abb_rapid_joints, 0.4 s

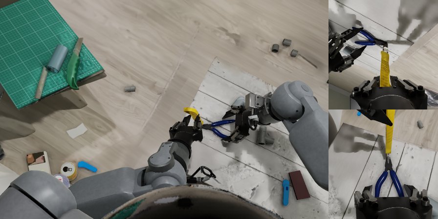R joints 4 71 -57 67 8 -15 -66, 466 48 12, -18 38 -91, 90 43 0, 73. L joints 71 -68 7 -125 126 -8 72, 417 139 111, 78 14 -61, -41 85 -33, 22. Camera 82 35 1029, 31 19 -93, 53 -85 0
T_ROB_R: MoveAbsJ [4.4,70.7,-56.6,66.8,7.7,-14.8,-65.9], vmax, fine, tool0;
T_ROB_R: g_MoveTo 73.2;
T_ROB_L: MoveAbsJ [70.7,-67.6,6.7,-125.4,126.3,-7.6,72.2], vmax, fine, tool0;
T_ROB_L: g_MoveTo 22.3;

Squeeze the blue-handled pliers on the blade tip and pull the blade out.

T_ROB_R: MoveAbsJ [4.2,71.2,-56.5,65.8,7.5,-14.3,-65.9], vmax, fine, tool0;
T_ROB_R: g_MoveTo 20.2;
T_ROB_L: MoveAbsJ [70.8,-67.7,6.6,-125.4,126.3,-7.7,72.1], vmax, fine, tool0;
T_ROB_L: g_MoveTo 0.0;
